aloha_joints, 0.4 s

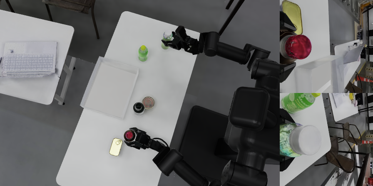R joints 11 -31 -9 -110 -45 36 -26, 492 -430 138, 83 -25 -50, -29 -96 -1, 54. L joints 4 22 -14 -113 31 40 23, 510 198 113, 86 -5 -50, -6 -100 -1, 66. Camera 410 282 1540, 8 -23 -97, -94 -33 0
[0.069, 0.383, -0.239, -1.978, 0.542, 0.701, 0.396, 0.61, 0.195, -0.534, -0.152, -1.923, -0.790, 0.636, -0.453, 0.51]

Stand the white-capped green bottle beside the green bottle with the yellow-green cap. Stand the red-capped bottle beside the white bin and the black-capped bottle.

[-0.003, 0.355, -0.338, -1.891, 0.500, 0.670, 0.345, 0.23, 0.003, -0.591, -0.031, -1.705, -0.734, 0.599, -0.268, 0.13]
